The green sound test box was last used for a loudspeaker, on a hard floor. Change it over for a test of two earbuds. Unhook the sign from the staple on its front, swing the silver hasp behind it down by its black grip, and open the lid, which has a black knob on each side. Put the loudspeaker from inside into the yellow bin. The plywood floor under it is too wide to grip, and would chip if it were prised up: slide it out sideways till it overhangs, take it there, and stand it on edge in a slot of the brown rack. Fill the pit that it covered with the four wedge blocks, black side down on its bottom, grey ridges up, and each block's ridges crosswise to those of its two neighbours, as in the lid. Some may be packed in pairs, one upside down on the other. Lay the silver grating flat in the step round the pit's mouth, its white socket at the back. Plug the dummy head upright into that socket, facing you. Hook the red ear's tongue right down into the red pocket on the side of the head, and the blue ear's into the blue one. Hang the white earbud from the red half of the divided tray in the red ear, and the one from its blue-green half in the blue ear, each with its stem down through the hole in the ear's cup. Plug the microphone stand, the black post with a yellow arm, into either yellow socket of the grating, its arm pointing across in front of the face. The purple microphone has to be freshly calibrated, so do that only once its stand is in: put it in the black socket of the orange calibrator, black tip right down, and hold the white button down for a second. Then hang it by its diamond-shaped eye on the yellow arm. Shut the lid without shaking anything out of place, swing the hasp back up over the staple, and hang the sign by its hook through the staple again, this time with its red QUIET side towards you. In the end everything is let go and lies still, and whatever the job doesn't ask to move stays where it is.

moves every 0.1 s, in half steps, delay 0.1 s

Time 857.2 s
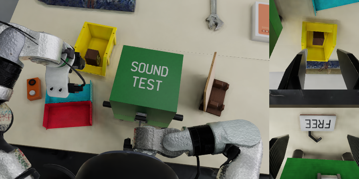C566 R506657275502600506401501512079e553607271 L458622323504594535401500511039e437582275

R500558504
R502556502e490502505
R502542500e489492509
R504532498
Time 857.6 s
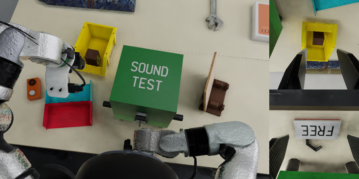C566 R506665276502600508401501511079e552609271 L458622323504594535401500511039e437582275

R501518494
R500508496
R499504494
R499502494
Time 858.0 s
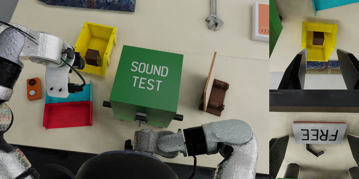C566 R507668276502600508401501511079e551608272 L458622323504594535401500511039e437582275

R499502494
R499502494
R499502494
R498502496
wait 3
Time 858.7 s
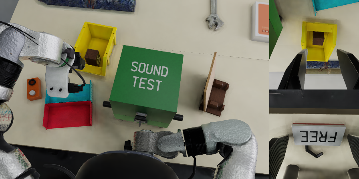C566 R506668276502600508401501511079e551608272 L458622323504594535401500511039e437582275

hold
R500500500500500498477
R500500500500500500477
R502500500500500500487
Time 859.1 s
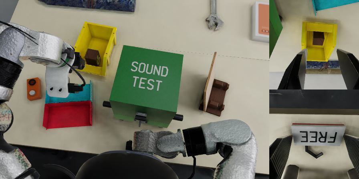C566 R506668276502600508401501511070e551608272 L458622323504594535401500511039e437582275

R502498502500502500492
R500500500500500500492
R500500498500500500492
hold
hold
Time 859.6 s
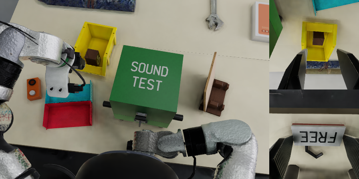C566 R506668276502600508401501511065e551608272 L458622323504594535401500511039e437582275

hold
hold
R492470495499498506490 L521494492492488479511
R485440491497496512490 L543488482484476455511
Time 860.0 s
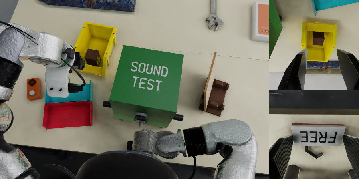C566 R506668276502600508401501511065e551608272 L458622323504594535401500511039e437582275

R457414486495488539490 L554482477477466442506
R432406478493482559490 L556478475470464438500
R425394487494480573490e544466476 L558476473465468441500
R428386498497484577490e544472472 L556474473461468441500
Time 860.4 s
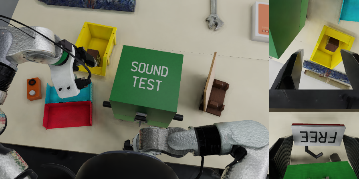C566 R500655273479598504402479506065e557603270 L467619319530592526406533491050e435582273

R443376513501488578490 L552472473457470444500
R452368520505490580490 L548470476453474444500
R470362529509494580490 L544468476449476444500
R479356532513496581490 L542464480447478444500
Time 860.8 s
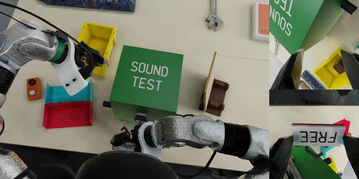C566 R491634275438578502422438500065e565599263 L477614314556582511425556465050e433584273

R494358543513500579490 L538466481445480447500
R505360552515504579490 L537468483445482449500
R522376566513508579490 L533470483443486449500
R533392575511512579490e503544490 L531472483443488451500
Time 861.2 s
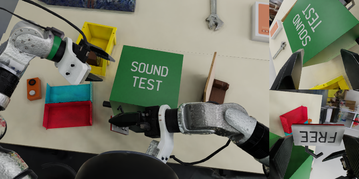C566 R490612283410542507458409496065e571599257 L483609311579562496450559437050e433587273

R544414586511516577490e492558501 L529476485441492451500
R552426592511520577490 L527478488441494451500e498540504
R562440591510522573490 L521478490439496451500
R568448588509524574490 L517476490442498453500
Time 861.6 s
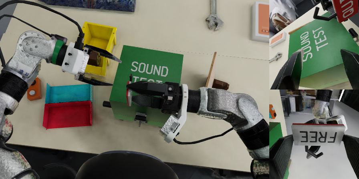C566 R495600295401502515497400495065e570607256 L488607308592537485467546418050e433592274

R549464558506516548490 L517472492442500453500
R529478528504510522490 L515478493440502453500
R515486507505504506490 L511480493440504453500
R508486501505500506490 L509480493442504455500
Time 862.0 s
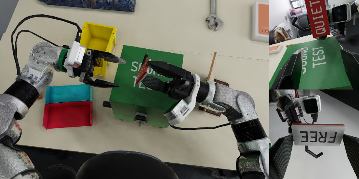C566 R503595307407472525527404492065e566614258 L492604307598499478479517404050e433600275

R506486499 L506484495463504469500
R506486501 L502488498483502485500e500522496
R504486500 L500492500e498514496
R502490500
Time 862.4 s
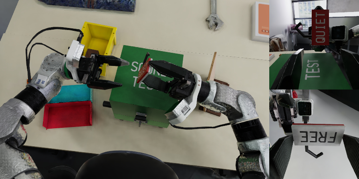C566 R504595307407471525527404492065e566615258 L493603306595478479479500402050e434604275

R502494500
R500496500
hold
hold
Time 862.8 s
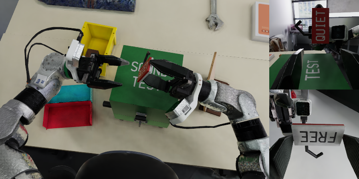C566 R504594307408470524529405491065e566614258 L493602306595478479478500402050e434605274

hold
hold
hold
hold
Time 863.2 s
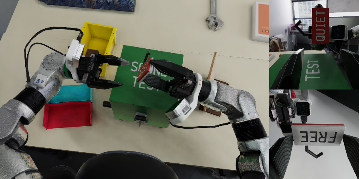C566 R504593307408470524529405491065e566614258 L493602306595478479478500402050e434605274

L516500495502496500500
L533498491504494498500
L545494488506496497500
L547490490
L539492491
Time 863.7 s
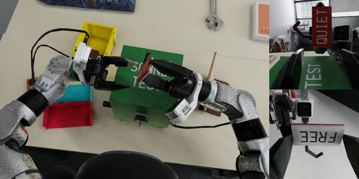C566 R504593307408470524529405491065e566614258 L498602305596478482482501402050e434606274

L529494491e506512503
L516496495e504512500
L508494497
L502494500
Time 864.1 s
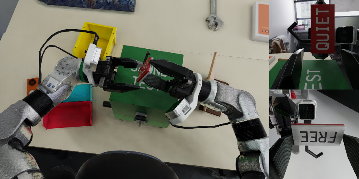C566 R504593307408470524529405491065e566614258 L502601304596478482482502402050e435607275

L502498498
hold
hold
hold
L502498500500500500472
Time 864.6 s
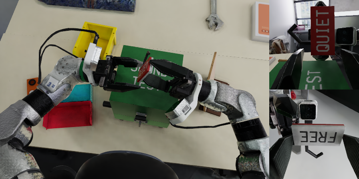C566 R504593307408470524529405491065e566614258 L503601304596478482482502402050e435607275

L502498500500500500472
L500500500500500500484
L500500498500500500491
L500500498500500500491
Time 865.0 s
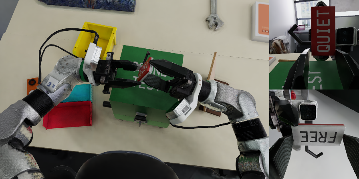C566 R504593306408470524529405491065e566614258 L503601305596478482482502402032e435607275

L500500498500500500491
hold
hold
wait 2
R500500502500502498515
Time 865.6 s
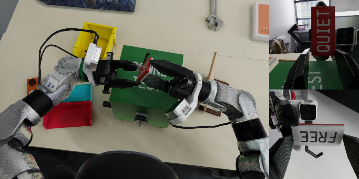C566 R504593306408470524529405491065e566614258 L503601304596478482482502402032e435607275

R500500500500502500515
R502500500498500500510
hold
R530512493
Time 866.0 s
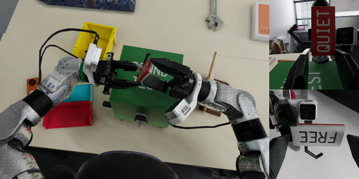C566 R504593306408470524529405490078e566614258 L503601304596478482482502402032e435607275

R555522487
R582512479513512487500 L499510462518502517490
R592500476526522476500 L497520420537502535490
R592508472533532465500 L500540384550504544490
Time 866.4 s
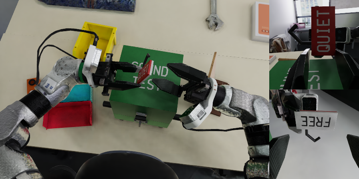C566 R514596305408473528524404487078e570613253 L502601301597485481482506402032e432605273

R588522470535538461500 L507556373554506543490
R588546470530544455500 L508578383554504537490e459486445
R590552474530548453500 L505594395551502534490e467498449
R592558474528550451500e500530404 L504582427544500522490
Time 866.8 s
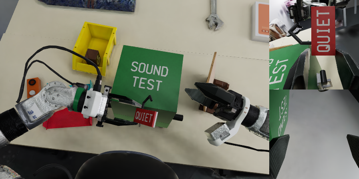C566 R529602300411487544500404472078e576611239 L501610284597514481478528407032e423599264

R596556471526550450500e488540409 L502566456538500517490
R599556467522552450500 L501560470529498511490
R601560463515552446500 L498564474527496512490
R599558459511552445500 L494568480525492512490
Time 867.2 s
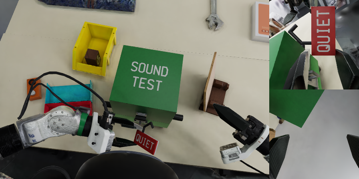C566 R546614294427502568466412466078e575617221 L502624275595530488474546415032e421600259

R600556455507552445500 L493570489527490512490
R566536470505534461500 L491572493527488512490
R531516487502516478500 L491570493527488510490
R510504497499504490500 L486574499537482511490
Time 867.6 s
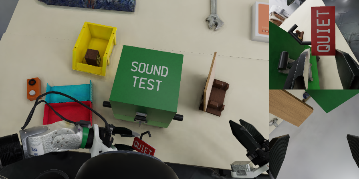C566 R562623287453515587434429476078e568622208 L500637273592538501476560424032e419603256

R506508495 L480580506551474510490
R504510496 L479552512561472507490
R504510496 L481520514566472500490
R502508496 L479492516566470494490
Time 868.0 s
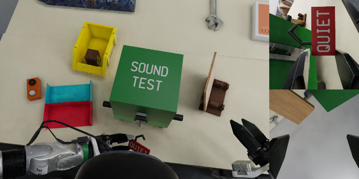C566 R562623287454515587433430476078e568622208 L498648275589540524482577438032e419606253

R502504498 L479482512564470492490
L479482512561466491490e500550454
L479488512559462491490e507568447
L480502528558454493490
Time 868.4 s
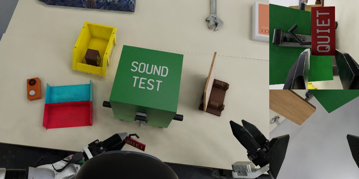C566 R562624287454517587432430477078e568622207 L494648278580520556496596472032e419614247

L480512542556450499490
L486514523534468501490
L490512503514486505490
L497506488
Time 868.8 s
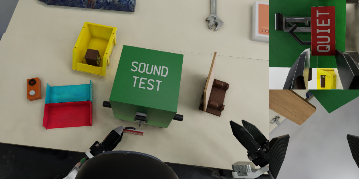C566 R562624287454517587432431478078e568622207 L492649285564499577503600499032e424627240

L505504486
L505502484
L507502483
L505500486
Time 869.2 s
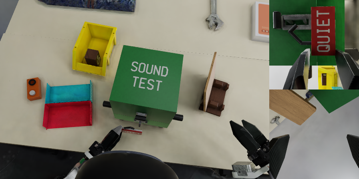C566 R562624287454517587432431478078e568622207 L491650286563499578501600501032e424627240

L503498492
L502498496
hold
hold
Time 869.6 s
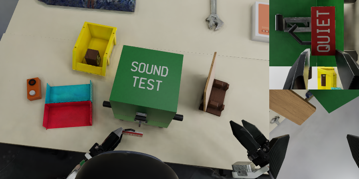C566 R562624287454517587432430477078e568622207 L491650284564499577501600500032e424627240

hold
L503500514
L506500528
L507502538498500502490
L506502542
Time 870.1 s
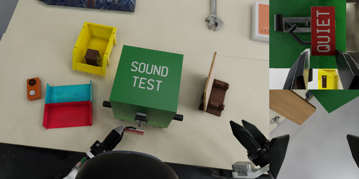C566 R562624287454517587432430477078e568622207 L492649285564498577502600501032e424627241

L512502527
L519502512
L514502505
L512500503
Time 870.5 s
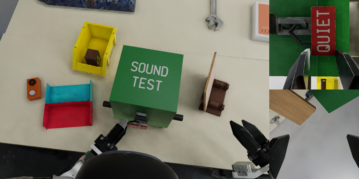C566 R562624287454517587432430477078e568622207 L495650290564500577502600499032e426629244

L514502503
L516500503
L510500503
L504506504
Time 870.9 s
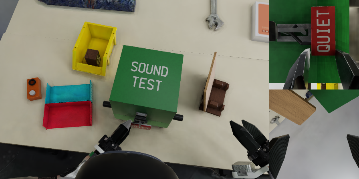C566 R562624287454517587432430477078e568622207 L497650289564500577501600499032e428631244

L500512504
L498516504
L498512504
L500506502
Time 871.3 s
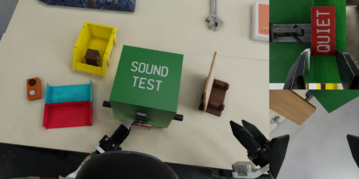C566 R562624287454517587432430477078e568622207 L497651290564500577500600500032e428632244

hold
hold
hold
L500500502498500500516
L500502502498500500516
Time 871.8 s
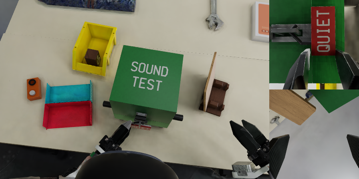C566 R562624287454517587432430477078e568622207 L497652290564500577500600500032e429632244

L500502502498500500510
hold
hold
hold
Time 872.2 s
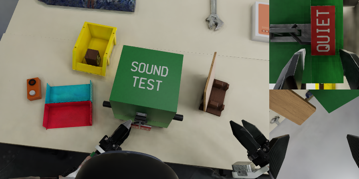C566 R562624287454517587432430477078e568622207 L497652290564500577500600499045e428631244

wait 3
L484498483
L471500466
L458480456502502498500
L458460454504504496500
L449442466505506493500
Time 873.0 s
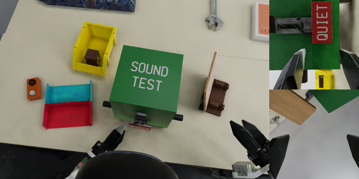C566 R562624287454517587432430477078e568622207 L492652286564501577500600499045e425628241

L446432479507504493500
L440480481500500496500
L440530475494496499500
L458542482494496501500
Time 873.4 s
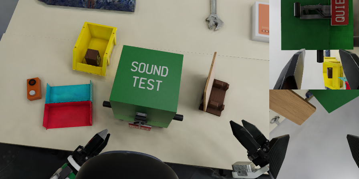C566 R562624287454517587432430477078e568622207 L481644280565498576501600502045e417615239

L477526492
L494510497
L496508496
L496506496
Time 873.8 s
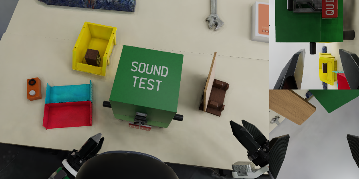C566 R562624287454517587432430477078e568622207 L477648279564499577501600501045e417614238

L496506496
L498506496
L498504496
L498504496
hold
